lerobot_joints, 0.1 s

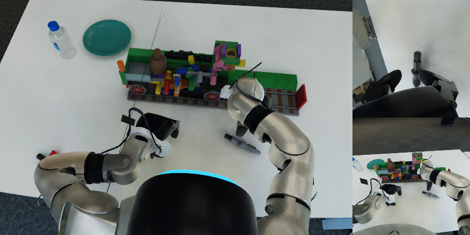R joints -70 -27 84 30 -15 60 72, 296 -130 52, -70 9 -71, 69 -19 -70, 33, tips -16 58 133, -16 99 130, -51 38 63. L joints -27 49 -69 -44 23 69 -1, 233 66 45, -5 -26 -96, 91 -41 6, 49, tips 7 51 128, 8 108 135, 43 37 57. Camera -4 10 699, 44 6 -90, 14 -99 0
{"right_j1.pos": -69.9, "right_j2.pos": -27.0, "right_j3.pos": 84.5, "right_j4.pos": 30.3, "right_j5.pos": -15.3, "right_j6.pos": 59.7, "right_j7.pos": 71.9, "right_grip.pos": 35, "right_thumb_x.pos": -15.8, "right_thumb_y.pos": 58.5, "right_thumb_z.pos": 132.9, "right_index_x.pos": -16.3, "right_index_y.pos": 98.8, "right_index_z.pos": 130.2, "right_middle_x.pos": -50.7, "right_middle_y.pos": 38.3, "right_middle_z.pos": 62.9, "left_j1.pos": -27.4, "left_j2.pos": 48.7, "left_j3.pos": -68.7, "left_j4.pos": -44.2, "left_j5.pos": 23.0, "left_j6.pos": 68.6, "left_j7.pos": -1.5, "left_grip.pos": 50, "left_thumb_x.pos": 7.4, "left_thumb_y.pos": 50.5, "left_thumb_z.pos": 128.0, "left_index_x.pos": 8.2, "left_index_y.pos": 108.0, "left_index_z.pos": 135.2, "left_middle_x.pos": 42.7, "left_middle_y.pos": 37.0, "left_middle_z.pos": 57.3}

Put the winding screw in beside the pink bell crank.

{"right_j1.pos": -69.9, "right_j2.pos": -20.2, "right_j3.pos": 84.8, "right_j4.pos": 41.5, "right_j5.pos": -15.4, "right_j6.pos": 55.8, "right_j7.pos": 70.7, "right_grip.pos": 42, "right_thumb_x.pos": -15.8, "right_thumb_y.pos": 58.5, "right_thumb_z.pos": 132.9, "right_index_x.pos": -16.2, "right_index_y.pos": 98.5, "right_index_z.pos": 130.1, "right_middle_x.pos": -50.7, "right_middle_y.pos": 38.3, "right_middle_z.pos": 62.9, "left_j1.pos": -17.5, "left_j2.pos": 60.8, "left_j3.pos": -60.0, "left_j4.pos": -47.0, "left_j5.pos": 22.7, "left_j6.pos": 57.4, "left_j7.pos": 1.8, "left_grip.pos": 63, "left_thumb_x.pos": 7.8, "left_thumb_y.pos": 49.1, "left_thumb_z.pos": 128.1, "left_index_x.pos": 8.5, "left_index_y.pos": 109.5, "left_index_z.pos": 135.5, "left_middle_x.pos": 42.7, "left_middle_y.pos": 37.0, "left_middle_z.pos": 57.2}
